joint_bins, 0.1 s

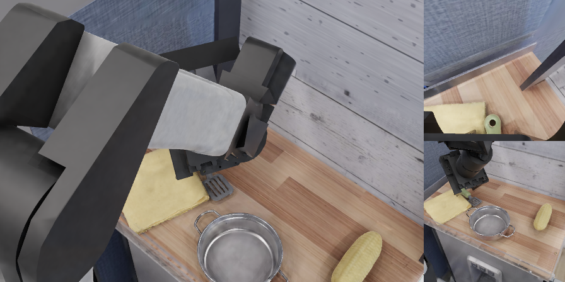R joints 12 97 48 -10 -34 -41, 327 140 21, 30 63 -71, 89 -46 -3, 50. Camera 8 -162 613, 46 41 -78, 66 -75 0

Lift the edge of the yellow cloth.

128 128 128 128 128 128 176
